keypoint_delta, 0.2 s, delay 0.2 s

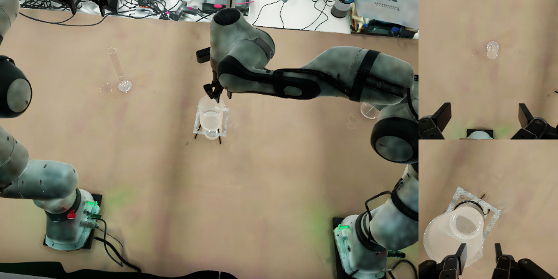R 66 929 600, 2 100 -2, 92 -1 39, 40. L -372 754 798, -1 99 -14, 100 0 -6, 88. Camera 1211, 2 90 43, 100 -2 0

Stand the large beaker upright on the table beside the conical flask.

R500525500500499505492501502
